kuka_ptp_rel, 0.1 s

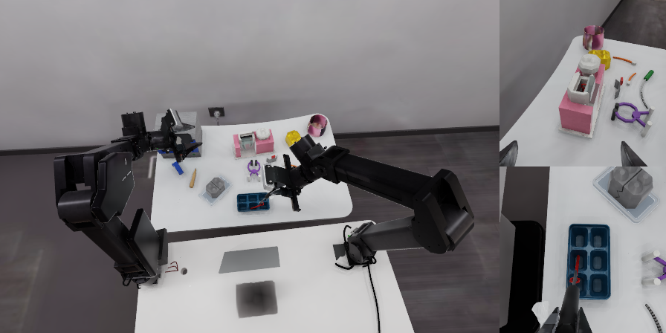R joints 34 77 41 -30 -29 -51, 194 -80 157, 1 61 -79, 100 0 1, 11. L joints 1 100 55 -1 61 45, 389 152 206, 31 -88 -35, -94 -33 0, 67. Camera -115 12 931, 46 -3 -89, -10 -100 -2

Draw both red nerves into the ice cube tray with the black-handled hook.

R: PTP_REL {A1 -2.18, A2 -0.14, A3 -1.87, A4 1.58, A5 -2.17, A6 -1.21}
R: GRIP(0.0)
L: GRIP(67.5)
